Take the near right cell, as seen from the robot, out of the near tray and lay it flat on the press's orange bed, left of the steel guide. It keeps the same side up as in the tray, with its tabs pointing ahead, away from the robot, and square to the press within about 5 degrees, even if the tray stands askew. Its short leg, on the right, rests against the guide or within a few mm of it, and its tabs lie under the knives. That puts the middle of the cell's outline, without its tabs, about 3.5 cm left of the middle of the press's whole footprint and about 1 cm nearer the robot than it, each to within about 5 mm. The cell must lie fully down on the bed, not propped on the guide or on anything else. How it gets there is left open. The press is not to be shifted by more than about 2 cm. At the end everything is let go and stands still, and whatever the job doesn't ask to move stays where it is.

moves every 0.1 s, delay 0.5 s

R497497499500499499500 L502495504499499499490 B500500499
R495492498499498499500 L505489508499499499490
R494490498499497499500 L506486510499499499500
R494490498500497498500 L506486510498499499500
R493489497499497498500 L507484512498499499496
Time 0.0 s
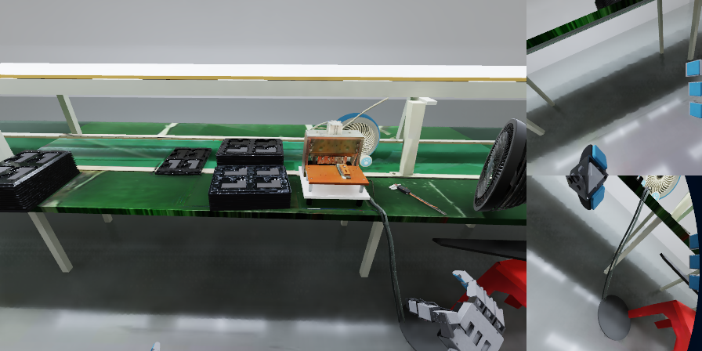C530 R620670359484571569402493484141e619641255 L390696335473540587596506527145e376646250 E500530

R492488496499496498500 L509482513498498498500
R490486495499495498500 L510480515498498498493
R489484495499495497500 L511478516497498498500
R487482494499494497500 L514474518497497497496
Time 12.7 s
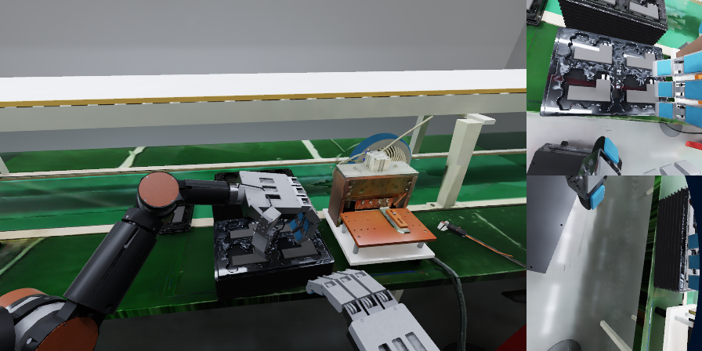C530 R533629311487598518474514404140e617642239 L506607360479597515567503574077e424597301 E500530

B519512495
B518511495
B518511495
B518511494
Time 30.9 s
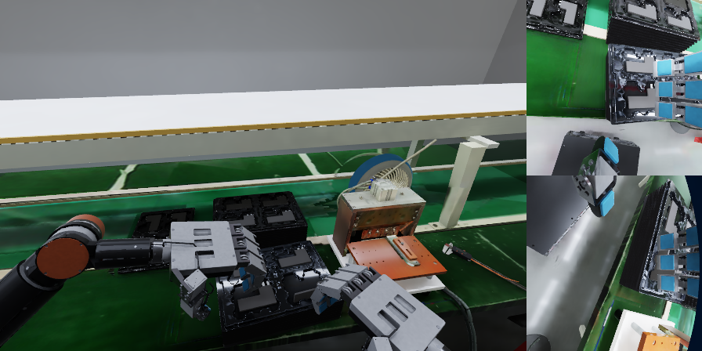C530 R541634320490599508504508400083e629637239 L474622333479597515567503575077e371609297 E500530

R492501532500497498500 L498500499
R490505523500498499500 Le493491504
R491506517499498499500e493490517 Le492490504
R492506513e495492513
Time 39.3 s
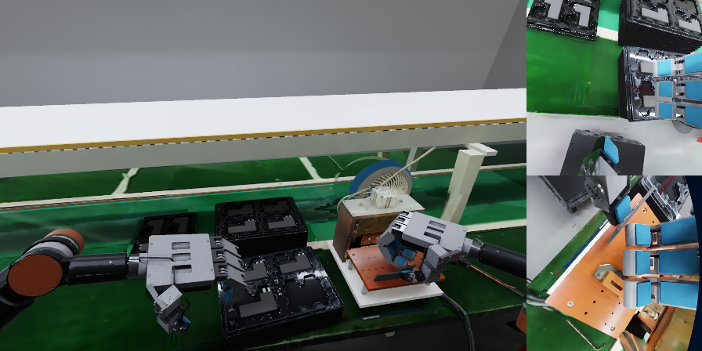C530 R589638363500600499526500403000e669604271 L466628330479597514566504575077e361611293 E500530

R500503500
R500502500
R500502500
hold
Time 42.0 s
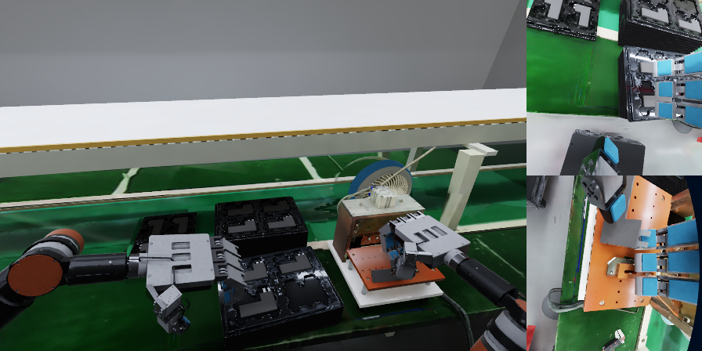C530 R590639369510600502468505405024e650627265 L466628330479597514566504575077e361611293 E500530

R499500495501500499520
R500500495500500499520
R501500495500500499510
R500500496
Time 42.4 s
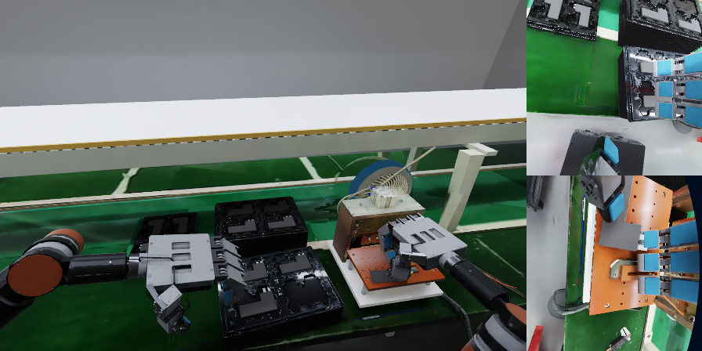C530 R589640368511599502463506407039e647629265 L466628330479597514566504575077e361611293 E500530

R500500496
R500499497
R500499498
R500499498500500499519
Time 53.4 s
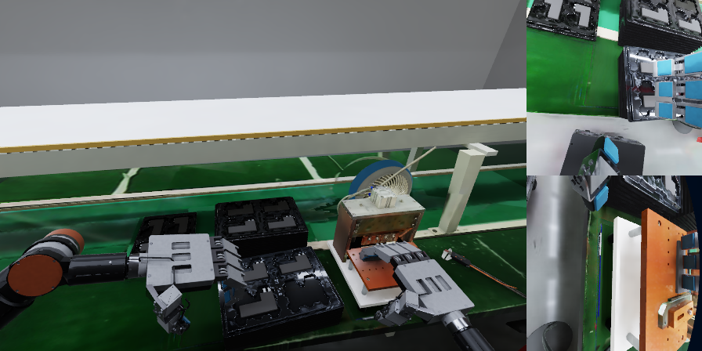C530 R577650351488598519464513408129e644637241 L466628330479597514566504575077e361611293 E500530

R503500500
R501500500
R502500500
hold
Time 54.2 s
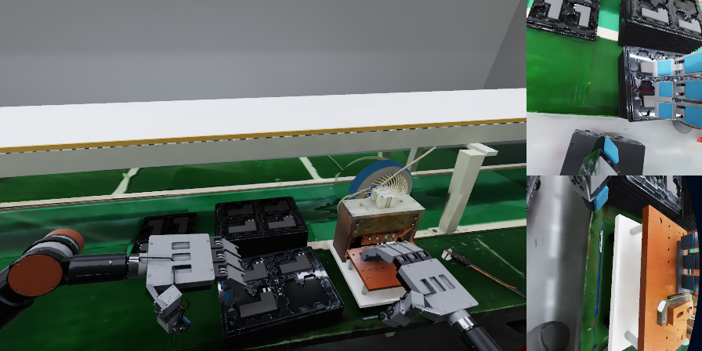C530 R579650351487598518467513407130e648635241 L466628330479597514566504575077e361611293 E500530

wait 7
R500498500
R500497500
R500494500
R499492500
R500489494
R501486489
R503485475
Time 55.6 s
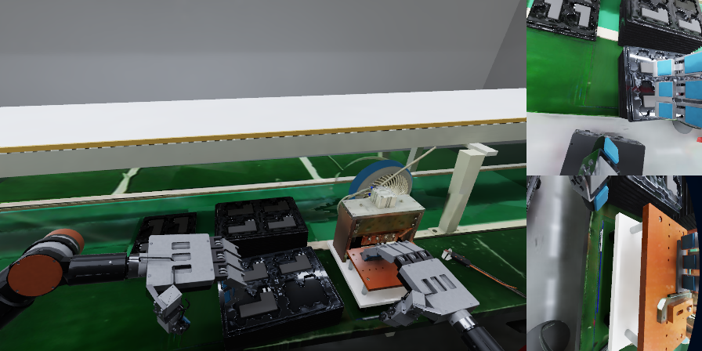C530 R580650351488598518467513407129e648635241 L466628330479597514566504575077e361611293 E500530

R505484462
R506487459
R506489460
R505493468
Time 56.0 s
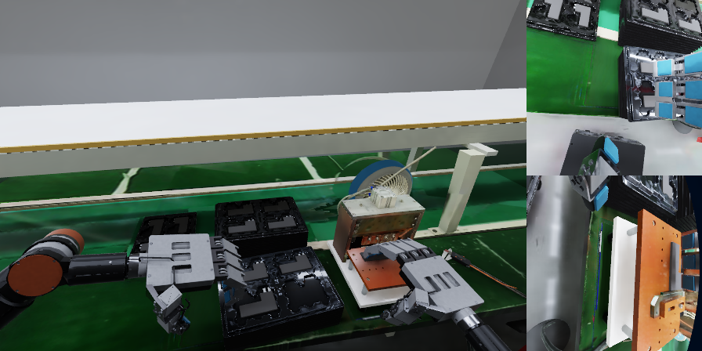C530 R580646350488598518467513407129e648635239 L466628330479597514566504575077e361611293 E500530

R504495476
R502497488
R500500497
hold
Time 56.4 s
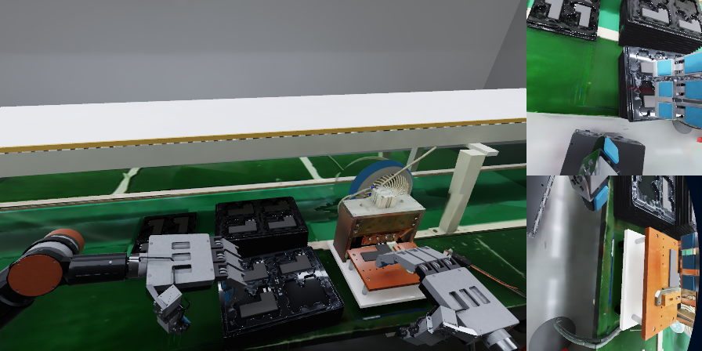C530 R583639333487598518467513407129e652632227 L466628330479597514566504575077e361611293 E500530

hold
hold
hold
hold
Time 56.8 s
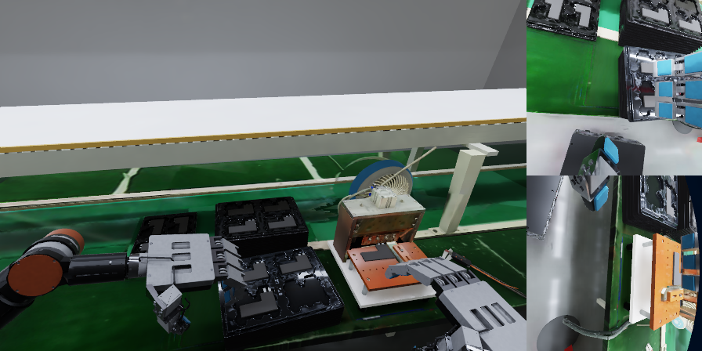C530 R584638326488598518467513407129e655629220 L466628330479597514566504575077e361611293 E500530

hold
hold
hold
hold
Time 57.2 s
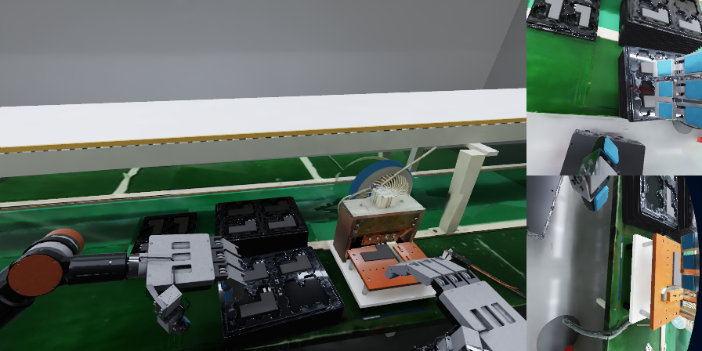C530 R584638327488598518467513407129e655629220 L466628330479597514566504575077e361611293 E500530

hold
hold
hold
hold
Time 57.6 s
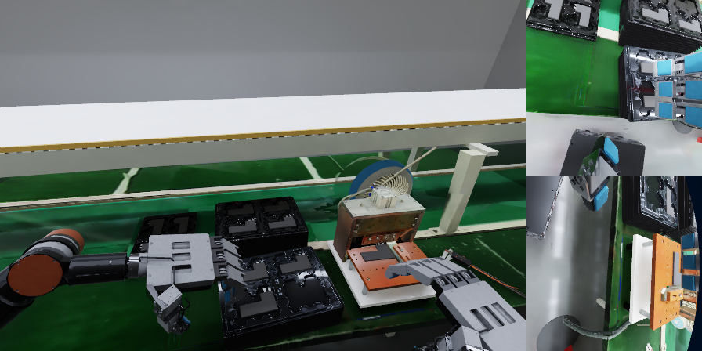C530 R584638327488598518467513407129e655629220 L466628330479597514566504575077e361611293 E500530

done
